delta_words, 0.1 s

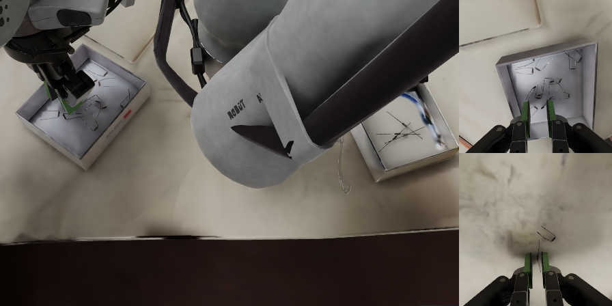R 5 677 310, 0 100 -1, 15 -1 -99, 15. L -219 654 346, -2 100 -8, 72 -4 -69, 25. Camera 689, -2 93 38, 100 2 0

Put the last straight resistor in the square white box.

R close 15 L open 1
